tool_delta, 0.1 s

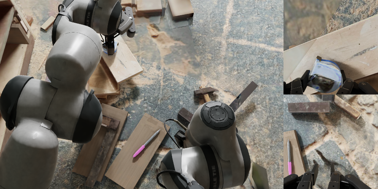R 153 897 196, 0 100 -1, 73 -1 -68, 29. L -134 1006 667, -8 100 -3, 15 -2 -99, 64. Camera 1078, 0 91 41, 100 0 0

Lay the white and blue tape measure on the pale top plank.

R500500500500500500501 L502498501502501500526
